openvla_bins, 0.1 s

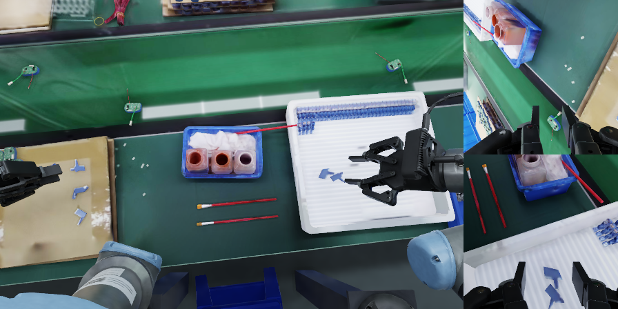R 267 35 621, -63 4 78, 28 -92 27, 48. L -361 40 569, 65 -21 73, -55 54 64, 24. Camera 756, 1 -28 -96

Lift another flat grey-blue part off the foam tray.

128 129 133 128 132 123 139 128 128 128 128 128 128 71
